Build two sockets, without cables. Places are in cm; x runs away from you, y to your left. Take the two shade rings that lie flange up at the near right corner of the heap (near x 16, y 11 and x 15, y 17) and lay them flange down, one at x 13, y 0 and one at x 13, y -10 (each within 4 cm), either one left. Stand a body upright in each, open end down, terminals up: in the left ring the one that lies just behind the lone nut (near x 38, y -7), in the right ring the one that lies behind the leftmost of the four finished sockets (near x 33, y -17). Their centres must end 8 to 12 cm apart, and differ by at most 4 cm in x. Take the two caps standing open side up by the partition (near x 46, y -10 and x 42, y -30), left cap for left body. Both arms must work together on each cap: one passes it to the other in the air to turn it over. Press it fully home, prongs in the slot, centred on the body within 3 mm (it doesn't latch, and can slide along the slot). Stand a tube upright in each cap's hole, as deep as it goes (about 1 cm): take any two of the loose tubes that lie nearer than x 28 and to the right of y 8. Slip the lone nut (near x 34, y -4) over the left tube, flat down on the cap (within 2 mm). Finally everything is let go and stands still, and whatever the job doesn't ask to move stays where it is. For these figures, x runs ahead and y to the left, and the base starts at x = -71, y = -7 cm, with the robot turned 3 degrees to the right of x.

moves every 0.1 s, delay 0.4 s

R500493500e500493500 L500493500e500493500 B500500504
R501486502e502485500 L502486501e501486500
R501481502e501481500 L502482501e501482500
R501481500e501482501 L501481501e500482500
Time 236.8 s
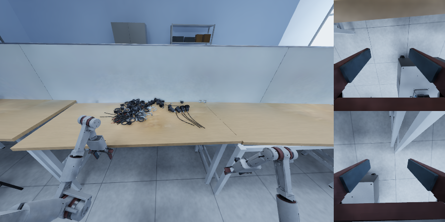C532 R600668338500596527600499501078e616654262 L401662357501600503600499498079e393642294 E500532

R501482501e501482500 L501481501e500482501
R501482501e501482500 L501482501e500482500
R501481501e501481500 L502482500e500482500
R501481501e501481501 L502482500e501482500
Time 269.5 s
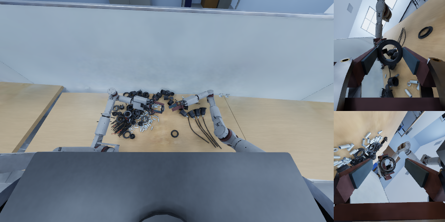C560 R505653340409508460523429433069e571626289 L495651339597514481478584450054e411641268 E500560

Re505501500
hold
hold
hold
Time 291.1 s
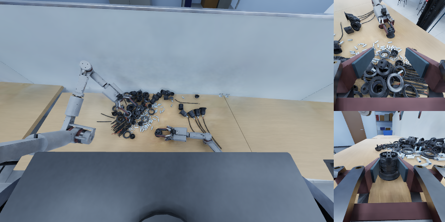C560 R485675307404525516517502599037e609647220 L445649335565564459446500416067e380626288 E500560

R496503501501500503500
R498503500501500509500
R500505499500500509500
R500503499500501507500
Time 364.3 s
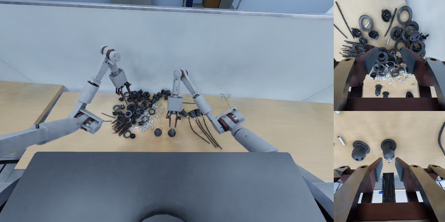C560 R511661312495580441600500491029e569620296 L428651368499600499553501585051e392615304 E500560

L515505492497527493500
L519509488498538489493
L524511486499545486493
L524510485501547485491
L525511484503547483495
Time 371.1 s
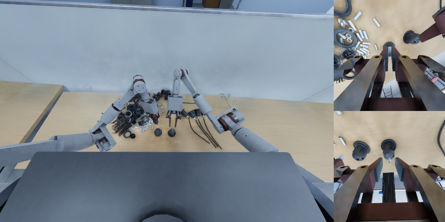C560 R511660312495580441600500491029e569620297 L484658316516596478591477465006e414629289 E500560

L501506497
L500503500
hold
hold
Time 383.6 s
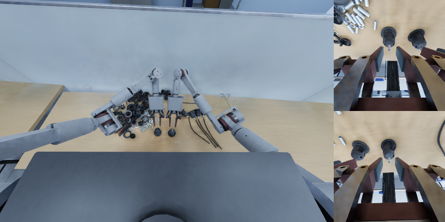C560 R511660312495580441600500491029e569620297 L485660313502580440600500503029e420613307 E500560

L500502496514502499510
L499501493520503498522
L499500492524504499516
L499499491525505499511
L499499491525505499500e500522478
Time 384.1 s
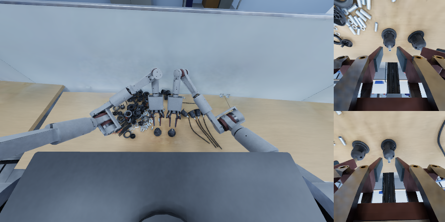C560 R511660312495580441600500491029e569620297 L485660313501584446600500502034e417614306 E500560

L499501492520504500500e507524474
L503503490515503500500
L502506495509502500500
L501508497504502500500e508516479
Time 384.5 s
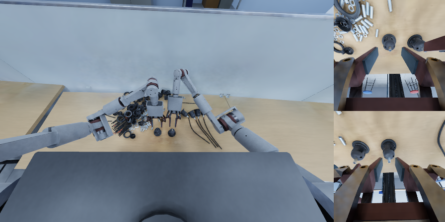C560 R511660312495580441600500491029e569620297 L485660311500598479600499497052e412619302 E500560

L500509500e512519474
L502511497
L501512499
L500512499e506512482
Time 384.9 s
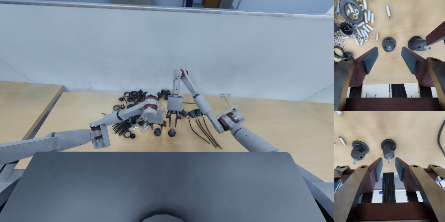C560 R511660312495580441600500491029e569620297 L485661309500600499600500493052e413626295 E500560

L500512499e509514477
L502512497
L500509499
L498506500e506508485
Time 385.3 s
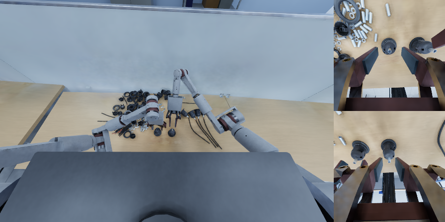C560 R511660312495580441600500491029e569620297 L485666309500600500600500493052e415631288 E500560

L499503500500500500495e507507486
L501501497499499500495
L500500500500500500490
L500500500500500500490
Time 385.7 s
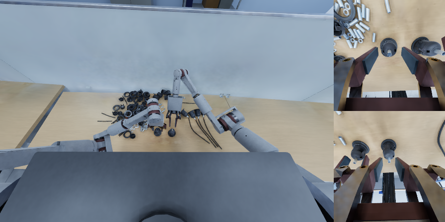C560 R511660312495580441600500491029e569620297 L485670309500600500600500492052e417634282 E500560

L500500500500500500490
L500500500500500500490
L500500500500500500490
L500500500500500500490
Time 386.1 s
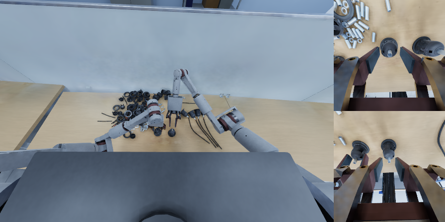C560 R511660312495580441600500491029e569620297 L485671308500600499600500493044e418636279 E500560

L500500500500500500490
L500500500500500500495
L500499500500500500495
L500500500500500500495
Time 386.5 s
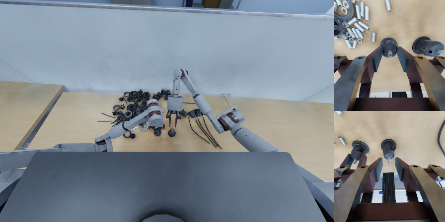C560 R511660312495580441600500491029e569620297 L485671308500600499600500493034e418636279 E500560

L500500500500500500505
hold
hold
L500498500500501500500
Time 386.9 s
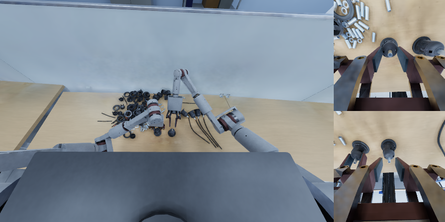C560 R511660312495580441600500491029e569620297 L485671308500600499600500493034e418636279 E500560

L501497500500502500500
L500498499500507500500
L499499498500512500500e504503493
L499499499500511500500e506504490
L502500497500507499500
L500500499500504500500
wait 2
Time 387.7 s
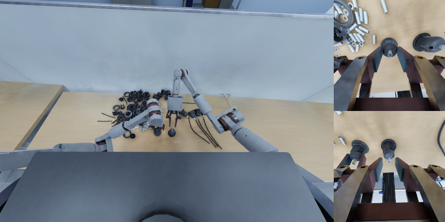C560 R511660312495580441600500491029e569620297 L485670308500600500598500481034e419636279 E500560

hold
hold
L499500500
hold
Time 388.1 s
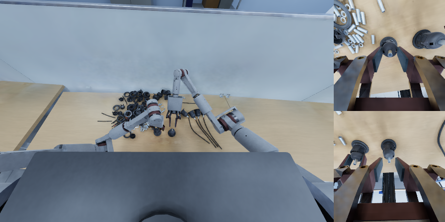C560 R511660312495580441600500491029e569620297 L485670308500600500597500476034e419637277 E500560

L499500500e507504489
L499500500e507504489
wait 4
L499499501
L498499501
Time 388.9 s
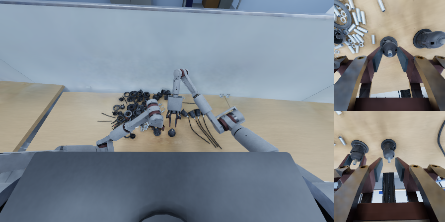C560 R511660312495580441600500491029e569620297 L485670307500600499597500476034e420637276 E500560

hold
L498500500e505503492
Le505503492
hold
hold
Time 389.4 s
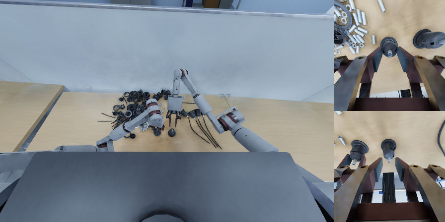C560 R511660312495580441600500491029e569620297 L485670308500600499597500475034e421637275 E500560

hold
hold
L499500500
hold
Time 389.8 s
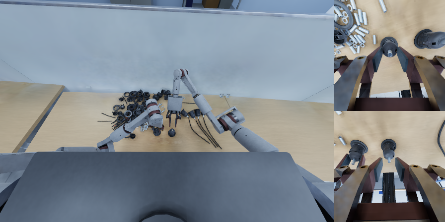C560 R511660312495580441600500491029e569620297 L484670308500600500597500476034e422638274 E500560

L498500500
Le504502494
Le504502494
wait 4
L499500500
hold
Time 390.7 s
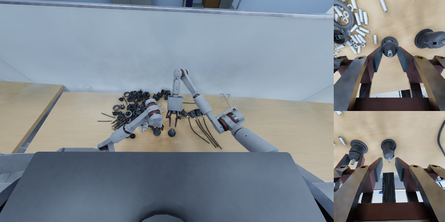C560 R511660312495580441600500491029e569620297 L484670308500600500597500475034e422639272 E500560

hold
hold
hold
L499500500
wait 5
L499500500500500500518
L499500500500500500518
L500500501500500500514
hold
hold
hold
hold
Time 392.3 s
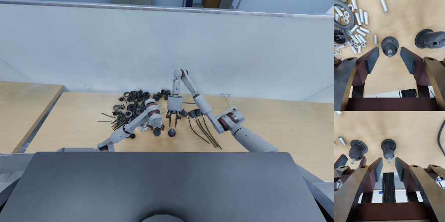C560 R511660312495580441600500491029e569620297 L483670308500600500597500476050e422639272 E500560

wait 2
L500490500
L500480500
L501479500
L501481500
L501489500
L502497501
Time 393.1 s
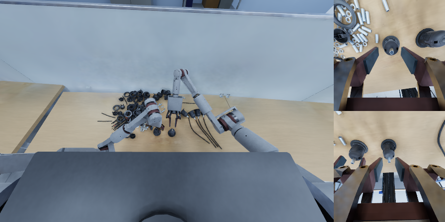C560 R511660312495580441600500491029e569620297 L483668308499600499597501475051e423638272 E500560

hold
hold
R496503516506503498500 L495491503500504499500
R492506531511505496500 L491482507499508498500
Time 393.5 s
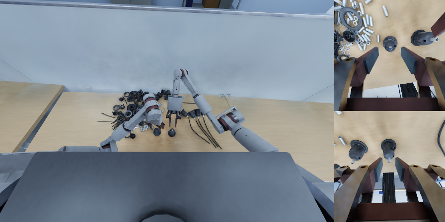C560 R511660312495580441600500491029e569620297 L483662308500600500597500475051e426637275 E500560

R488507544516507495500 L479482519498521495500
R485508552520508494500 L468485529497533493500
R485507556521509494505 L455490539499539491500
R485508557521509494505 L451493543500544488500
R485508554521509495500 L447495544501544487500
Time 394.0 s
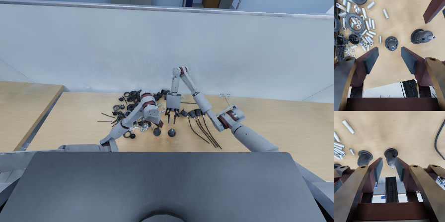C560 R508662321494587450599498485029e568617299 L480657310503600498593497464051e423635278 E500560

R485508550520509496500 L447495544502544487500
R489510536514506498500 L446495544504543486500
R492511523510504499500 L447494544506543484500
R496509510505502499500e494504494 L450495541507540484500
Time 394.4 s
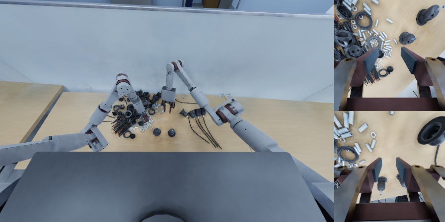C560 R502666345498598480595496470033e564611304 L463654325515598490551484415051e399628290 E500560

R498507501 L453495539507537485500
R498504498 L465496528505526489500
R500501500 L477496519504515492500
L490498509502508496500
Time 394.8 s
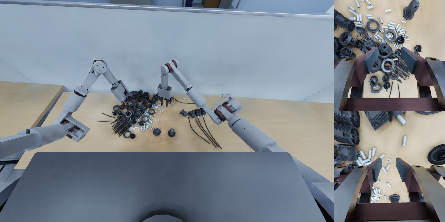C560 R497670359500600500592500462033e562610304 L442652342528594481480486403051e374617297 E500560

L496500503
hold
hold
hold
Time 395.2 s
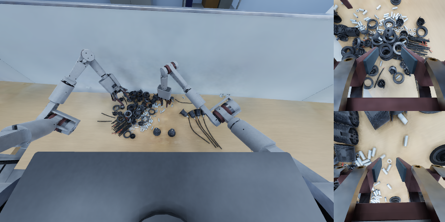C560 R497672359500600500592500462033e561610303 L430651352535591477446499416051e365609299 E500560

R499503498500509500495
R499508497500518500495
R498512495500525501492
R498514494500529501495
R499514494499523500500
R499513495499516500500
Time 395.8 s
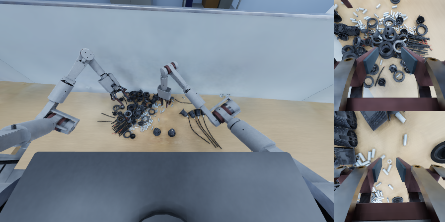C560 R497672359500600501588500453031e560611302 L429650353535591477446499416051e364608300 E500560

R500510498500509500500
R501508499500503500500
R501504501
hold
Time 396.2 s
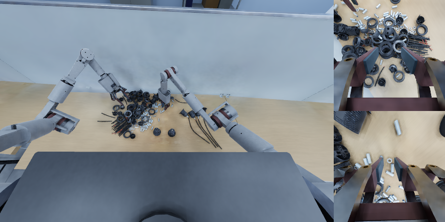C560 R496678357500600500566500425025e559614298 L429650353535591477446499416051e364608300 E500560

hold
hold
hold
hold
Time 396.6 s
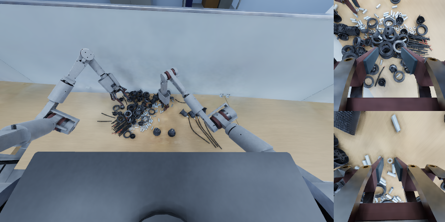C560 R496679357499600501561501421025e558615297 L429650353535591477446499416051e364608300 E500560

R501502499
R502503497
R502503498
R503502499
R502501499500500500475
R501502499500500500475
R501502499499501500485
R505504499
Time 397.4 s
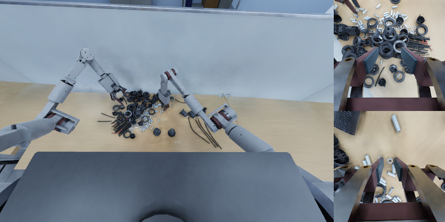C560 R496679357499600501561502421025e558616297 L429650353535591477446499416051e364608300 E500560

R502500499
hold
hold
hold
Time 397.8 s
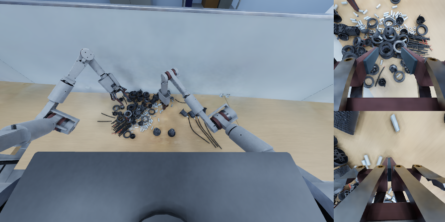C560 R496679357498600501561501421000e559616297 L429650353535591477446499416051e364608300 E500560

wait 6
R501498500500500499514
R501496500500500499508
R500495500500500500521
R499495499500500500513
R499496499500500500514
R499498500500500500506
hold
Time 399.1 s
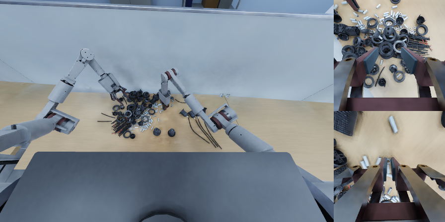C560 R497679356500600500561500421010e559616297 L429650353535591477446499416051e364608300 E500560

Re505499504
Re505499504
R502499501
hold
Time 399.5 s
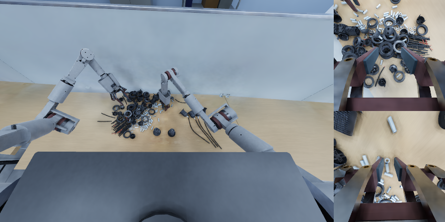C560 R497679356500600500561500421024e559616297 L429650353535591477446499416051e364608300 E500560

hold
hold
hold
hold
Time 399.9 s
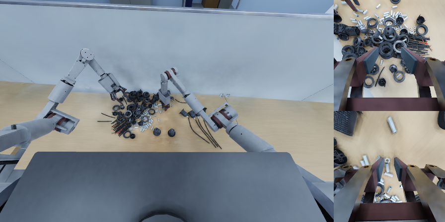C560 R497678356500600500561500421024e559615298 L429650353535591477446499416051e364608300 E500560

R500503500
R499507499
R499507500
R499505500
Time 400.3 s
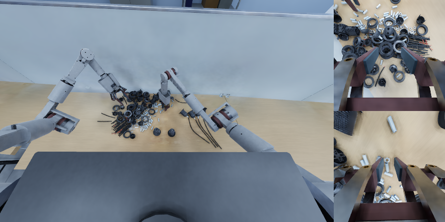C560 R497678356500600500561500421024e559615298 L429650353535591477446499416051e364608300 E500560

R499504500
R500505500
R501503500
R501502499
R501502499
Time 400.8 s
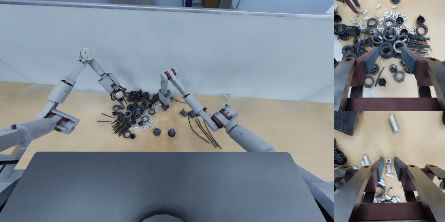C560 R496680356499600500561501420024e559615298 L429650353535591477446499416051e364608300 E500560

R501502499
R501502499
R501502499
R501502499
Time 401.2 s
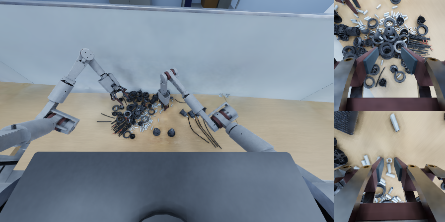C560 R495680356499600501561501421024e559615298 L429650353535591477446499416051e364608300 E500560

R502502499
R502502499
R501502499
R501502499
R501501499
R501501499
R501500499
R502497499
R501497499
R501497500
R501498500500500500493
R500499500500500500493
R500500500500500500495
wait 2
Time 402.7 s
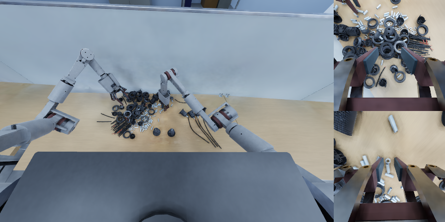C560 R496680356499600500561500421024e559615298 L429650353535591477446499416051e364608300 E500560

hold
R500502500
R500504500
R500505500
R500505500
R500502500
R500500500
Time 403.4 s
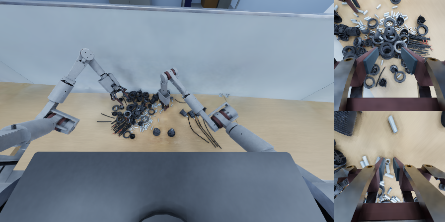C560 R496680356499600500561500421018e559615298 L429650353535591477446499416051e364608300 E500560

hold
hold
R500502500
R500503500
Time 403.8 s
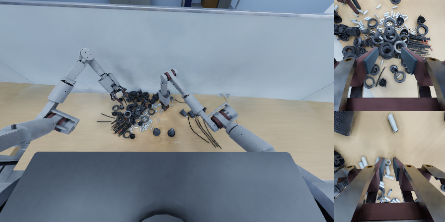C560 R496681356499600500561500421018e559615298 L429650353535591477446499416051e364608300 E500560

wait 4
R500501500500500500482
R500501500500500500482
R502503499500500500490
R501500499500500500490
R501500499500500500490
hold
hold
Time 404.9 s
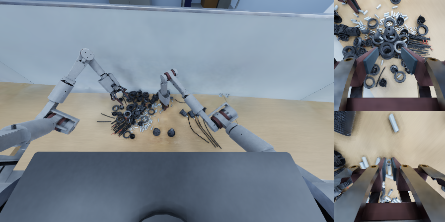C560 R496681356499600500561501420011e559615297 L429650353535591477446499416051e364608300 E500560

hold
hold
R500495500
R500489499
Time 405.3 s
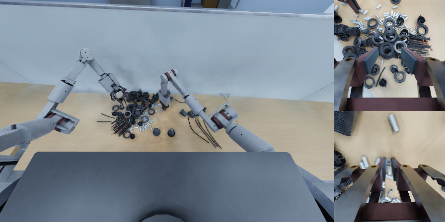C560 R496681356499600501561501421011e559616297 L429650353535591477446499416051e364608300 E500560

R498483492498497501490
R496479485496494502490
R493478475493491503490
R490478465491488504490
R489478460490486506490
R488479457489485507490
